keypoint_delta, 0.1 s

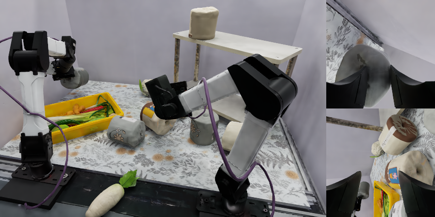R 30 413 763, 32 25 91, 19 92 -33, 74. L -496 444 1080, -59 64 50, -38 -76 52, 38. Camera 597, 0 52 86, 100 0 0

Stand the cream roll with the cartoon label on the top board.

R500513498503506498507495497 L500502501514531478485473518
